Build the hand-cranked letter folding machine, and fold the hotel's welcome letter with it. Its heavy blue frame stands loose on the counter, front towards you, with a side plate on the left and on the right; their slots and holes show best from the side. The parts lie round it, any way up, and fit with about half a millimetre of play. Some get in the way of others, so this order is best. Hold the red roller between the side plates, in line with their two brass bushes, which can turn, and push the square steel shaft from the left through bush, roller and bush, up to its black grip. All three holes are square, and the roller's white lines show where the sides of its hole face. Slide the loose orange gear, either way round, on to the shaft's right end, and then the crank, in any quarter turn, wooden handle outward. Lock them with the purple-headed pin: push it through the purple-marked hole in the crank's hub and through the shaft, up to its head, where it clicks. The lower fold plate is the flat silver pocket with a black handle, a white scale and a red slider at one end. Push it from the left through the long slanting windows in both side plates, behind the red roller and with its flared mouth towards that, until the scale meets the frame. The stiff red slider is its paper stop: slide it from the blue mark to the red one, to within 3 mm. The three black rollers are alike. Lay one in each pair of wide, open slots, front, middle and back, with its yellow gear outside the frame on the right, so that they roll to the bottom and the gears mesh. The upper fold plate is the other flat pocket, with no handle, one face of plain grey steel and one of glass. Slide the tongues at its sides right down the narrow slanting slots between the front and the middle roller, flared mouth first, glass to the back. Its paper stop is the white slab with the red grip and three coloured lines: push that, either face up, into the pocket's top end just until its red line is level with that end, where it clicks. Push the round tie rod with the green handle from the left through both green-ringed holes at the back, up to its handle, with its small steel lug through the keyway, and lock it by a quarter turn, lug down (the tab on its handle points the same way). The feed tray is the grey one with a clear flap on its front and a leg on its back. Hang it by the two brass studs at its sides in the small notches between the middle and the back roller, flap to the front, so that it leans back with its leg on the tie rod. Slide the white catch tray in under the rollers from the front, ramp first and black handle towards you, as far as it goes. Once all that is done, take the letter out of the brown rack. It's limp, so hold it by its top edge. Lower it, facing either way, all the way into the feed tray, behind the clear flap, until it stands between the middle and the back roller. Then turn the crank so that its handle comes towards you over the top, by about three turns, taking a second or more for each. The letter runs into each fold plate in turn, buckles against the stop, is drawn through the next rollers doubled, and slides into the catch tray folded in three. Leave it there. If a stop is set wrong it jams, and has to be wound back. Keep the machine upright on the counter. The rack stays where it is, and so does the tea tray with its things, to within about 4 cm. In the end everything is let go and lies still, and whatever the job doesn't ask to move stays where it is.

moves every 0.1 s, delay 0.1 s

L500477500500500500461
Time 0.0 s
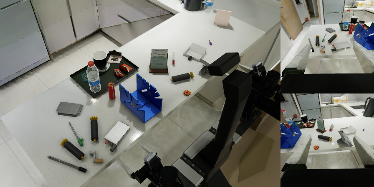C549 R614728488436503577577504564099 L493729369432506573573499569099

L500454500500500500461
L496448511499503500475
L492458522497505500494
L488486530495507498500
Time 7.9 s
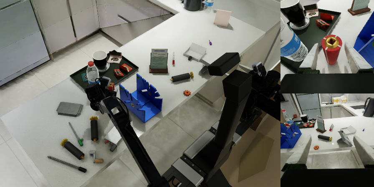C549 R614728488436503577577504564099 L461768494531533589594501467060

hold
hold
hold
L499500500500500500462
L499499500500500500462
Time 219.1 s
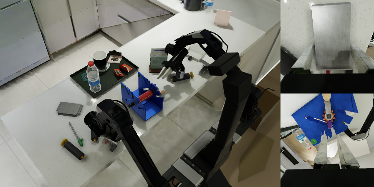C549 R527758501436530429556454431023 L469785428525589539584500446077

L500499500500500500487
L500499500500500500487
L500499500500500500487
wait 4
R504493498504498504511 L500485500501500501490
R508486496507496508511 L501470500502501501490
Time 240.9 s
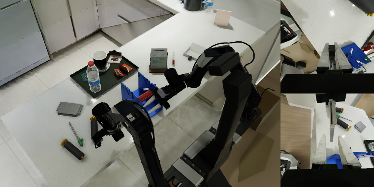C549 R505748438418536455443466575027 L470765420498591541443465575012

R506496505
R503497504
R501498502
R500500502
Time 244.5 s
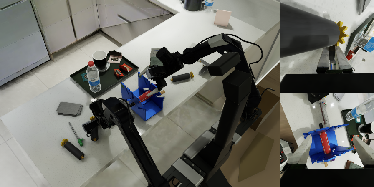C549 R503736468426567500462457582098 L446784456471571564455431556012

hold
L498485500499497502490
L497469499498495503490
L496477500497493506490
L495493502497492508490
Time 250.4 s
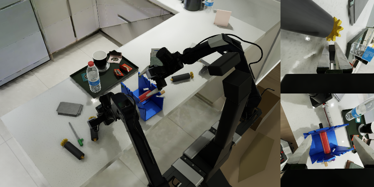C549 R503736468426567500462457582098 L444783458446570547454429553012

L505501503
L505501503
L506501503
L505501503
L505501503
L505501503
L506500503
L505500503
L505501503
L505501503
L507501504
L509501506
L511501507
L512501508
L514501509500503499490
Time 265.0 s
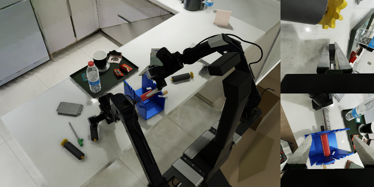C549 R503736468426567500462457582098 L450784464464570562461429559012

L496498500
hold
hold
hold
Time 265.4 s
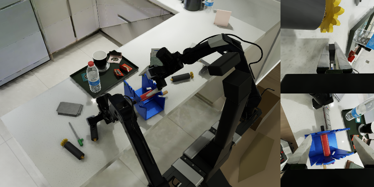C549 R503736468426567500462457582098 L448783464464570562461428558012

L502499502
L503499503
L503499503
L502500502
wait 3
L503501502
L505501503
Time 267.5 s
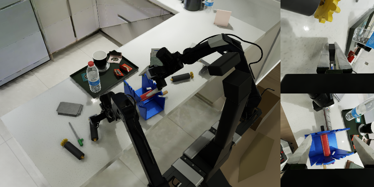C549 R503736468426567500462457582098 L451783465462570560459428557012

L515501509501505499490
L515501509501505499490
L515501509501505499490
L515501509501504499490
L515501509501504499490
L514501509501504499490
L514501509501505499490
L515500509501505499490
L514500509501504499490
L514501509501504498490
L515501509501505499490
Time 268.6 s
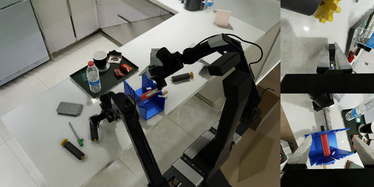C549 R503736468426567500462457582098 L451783465461570560459428557012

L514500509501505499490
L514500509501504499490
L510501506501504499490
L506501504501504500490
L504501503501503500490
L502501501501503500490
L500501500
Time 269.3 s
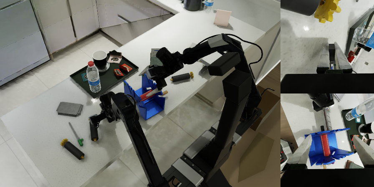C549 R503736468426567500462457582098 L451783465462570561459428556012

L498501499
L495501497499501500490
L493501495
L494502495
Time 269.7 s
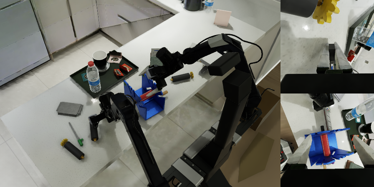C549 R503736468426567500462457582098 L450783466463569562461428557012

L494502495
L495502495
L495502495
L495502495
L495502495
L496502496
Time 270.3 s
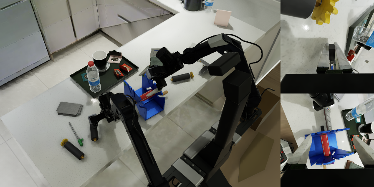C549 R503736468426567500462457582098 L450783466463569562461428557012

L497502497
L498500499
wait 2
L498498498
L498497496501500499490
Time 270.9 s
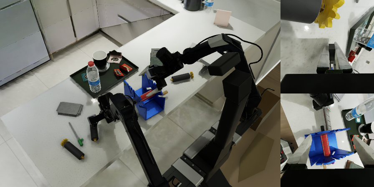C549 R503736468426567500462457582098 L450783465463570561461429558012

L499497497
L499497499
L500497501
L500498501
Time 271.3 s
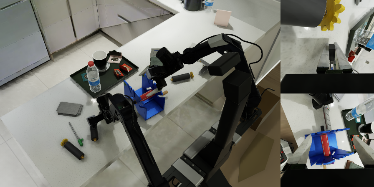C549 R503736468426567500462457582098 L449783464464570562460429558012

L500498501
L500498501
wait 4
L503500502502501501490
L505500503503501501490
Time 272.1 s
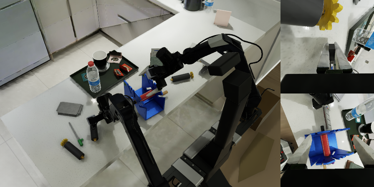C549 R503736468426567500462457582098 L449782464464569563461427556012

L507502503
L508503503
L509502504
L508502502
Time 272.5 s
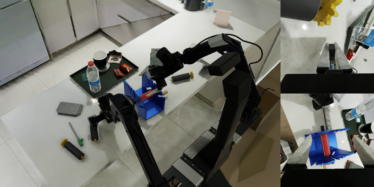C549 R503736468426567500462457582098 L450782465463567564461426555012

L508502502
L510502503
L513502505
L514502507
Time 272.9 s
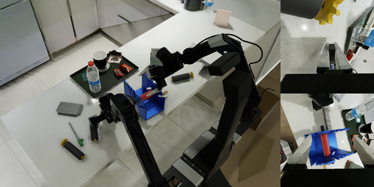C549 R503736468426567500462457582098 L451782464462567563460426555012

L516502508
L518502510
L518502510
L517502510500504499490
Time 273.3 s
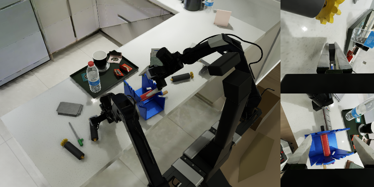C549 R503736468426567500462457582098 L451782464460567562459426554012

L517502509500504499490
L517501509500504499490
L517501510500505499490
L517501510501505499490
L517501510501505499490
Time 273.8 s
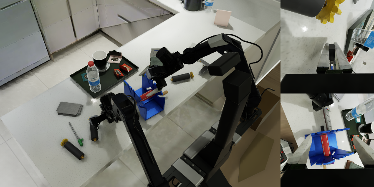C549 R503736468426567500462457582098 L451782464460568562459427554012

L517502510501505499490
L516501509501504499490
L516501509501504499490
L516501509500505499490
L516501509500505499490
L516501510501505499490
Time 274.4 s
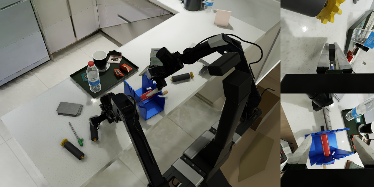C549 R503736468426567500462457582098 L451783464460568562459427554012

L512501508501505500490
L508502506501504500490
L508502506501504500490
L505501505501504500490
L503501504501504500490
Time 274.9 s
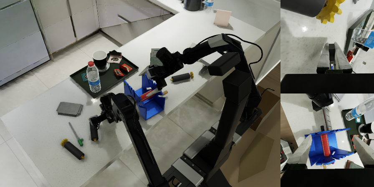C549 R503736468426567500462457582098 L451782464460567562460426554012

L501502503501504500490
L499503501
L497503499
L495503497
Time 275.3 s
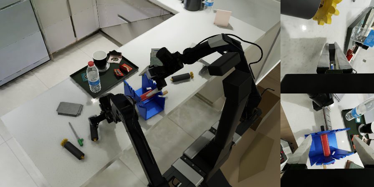C549 R503736468426567500462457582098 L450782465462566565462425554012

L495503496
L495503496
L495503496
L495503496
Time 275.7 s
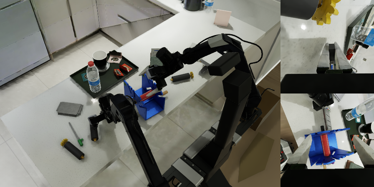C549 R503736468426567500462457582098 L450782465463566565462425555012

L495503496
L496503497
L497501498
L498500499
L498499500
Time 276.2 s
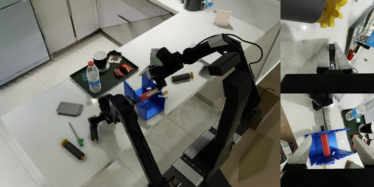C549 R503736468426567500462457582098 L450784465463567565462426555012

L498498500
L499499500
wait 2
L498498500500499500490
L497497499
L497497500
L498498500
hold
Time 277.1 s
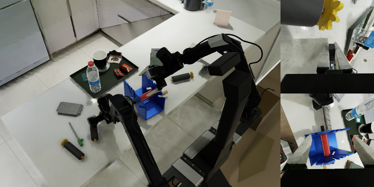C549 R503736468426567500462457582098 L449783465463567564462426555012

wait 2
L502499501
L505499503
L506499504
L508500505
L509499505
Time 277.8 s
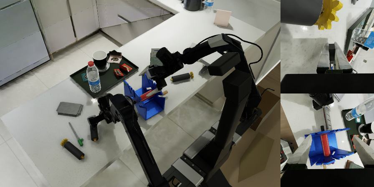C549 R503736468426567500462457582098 L450783465462567564461426555012

L509500504
L509500503
L510500504
L512500505
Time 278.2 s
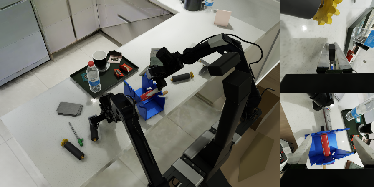C549 R503736468426567500462457582098 L450783465461567563461426554012

L514500507
L515500509
L517500510501503499490
L517500511501503499490
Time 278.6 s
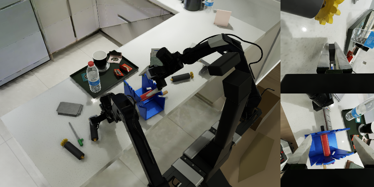C549 R503736468426567500462457582098 L450783465460567562460426554012

L517500511501504499490
L517500511502504499490
L516499511502505499490
L516499511502505499490
L516499511502505499490
L516499511502505499490
L516499511502505499490
L516499511502505499490
L516499511502505499490
L516499511502505499490
L516499511502505499490
L516499511502505499490
L512500509502505499490
L509500507502505499490
L509500507502504499490
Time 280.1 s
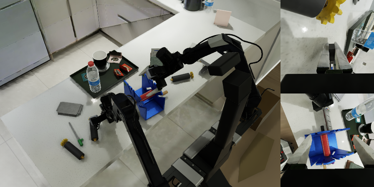C549 R503736468426567500462457582098 L450783465459567562459426554012

L506500505501504500490
L504500503501504500490
L503501502501503499490
L501502500
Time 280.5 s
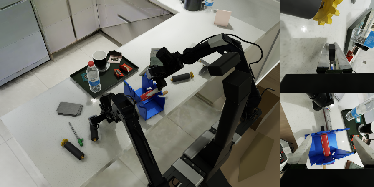C549 R503736468426567500462457582098 L450783465460567563461425554012

L498502498
L496502497
L497502497
L499502499
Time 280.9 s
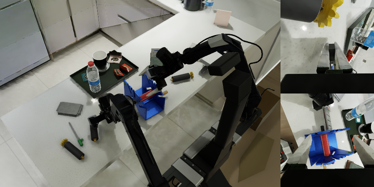C549 R503736468426567500462457582098 L449783465461567564461425554012

L501502500
L502502500
L502502500
L502502500
L502502500
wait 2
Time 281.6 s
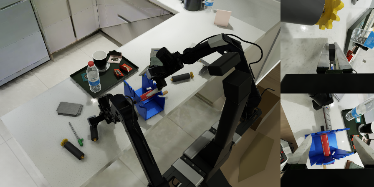C549 R503736468426567500462457582098 L449783464462567564461426554012

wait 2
L502500501
L504501502
L506501503
L507501503
L507500503
L508499503
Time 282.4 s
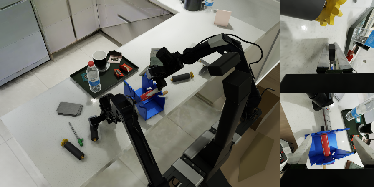C549 R503736468426567500462457582098 L450783465461567564461426554012

L510499503
L512499505
L513499507
L515499508
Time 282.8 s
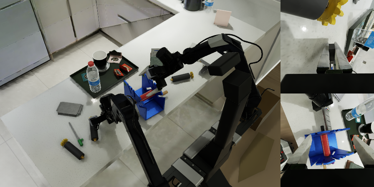C549 R503736468426567500462457582098 L450783464460567563460426554012

L517499510501503499490
L518499511501503499490
L518499511501503499490
L518499512501504499490
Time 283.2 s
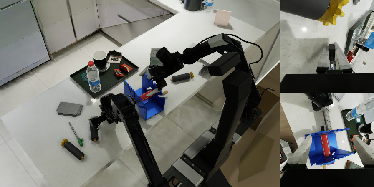C549 R503736468426567500462457582098 L450783464459567562460426554012

L518499512501504499490
L518499512501504499490
L518499512501504499490
L518498512502504499490
L518498512502504499490
L518499512501504499490
L518499512501504499490
L518499512501504499490
L518498512502505499490
L518498512502505499490
L518499512501504499490
L500500500500500500490
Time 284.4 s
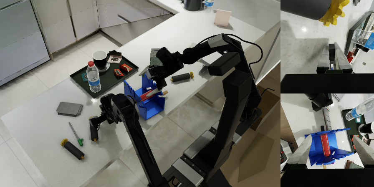C549 R503736468426567500462457582098 L450784464458567562459426553012

hold
L502500501
L502500501
L499499501500502500490
L497498501501504500490
L495497501501503499490
L496498500
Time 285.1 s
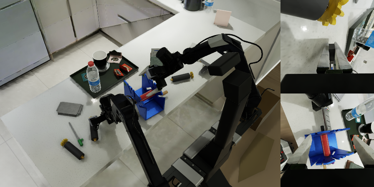C549 R503736468426567500462457582098 L450783464462567564461426555012

L496498500
L498498500
L498498500
L498498500
L498498500
L498498501
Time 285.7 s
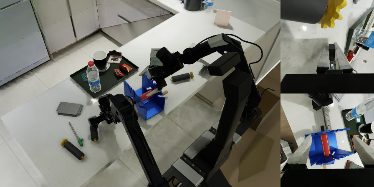C549 R503736468426567500462457582098 L449783464462567564461426555012

L499499501
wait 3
L502498501
L504497502
L506497503
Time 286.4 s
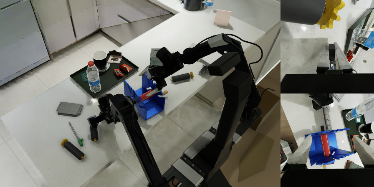C549 R503736468426567500462457582098 L449783464462567564461426554012

L507499504
L508500504
L508500503
L509500503
